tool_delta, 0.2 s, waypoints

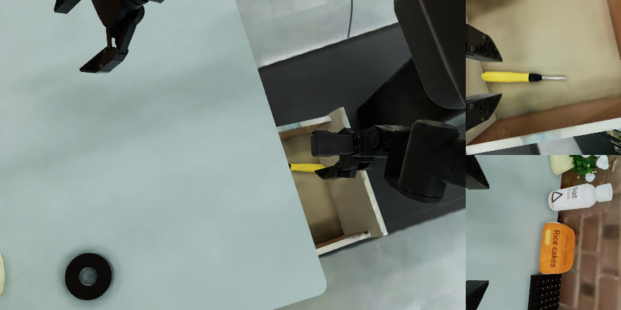R -281 798 315, -75 56 -33, -42 -2 91, 108. L 198 1107 161, -38 93 -2, -3 1 100, 43. Camera 905, 0 99 16, 100 0 0

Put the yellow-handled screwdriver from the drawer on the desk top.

L499500511500499502499
